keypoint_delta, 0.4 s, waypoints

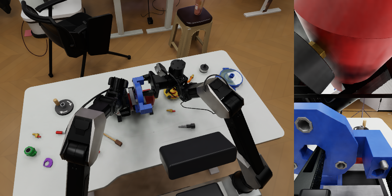R -43 631 492, -97 -4 -23, -23 -1 97, 67. L -90 752 495, 15 83 54, -22 -51 83, 84. Camera 805, 0 82 57, 100 0 0

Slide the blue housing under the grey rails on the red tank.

R502500484491500542510501462 L501499490513524461491480529
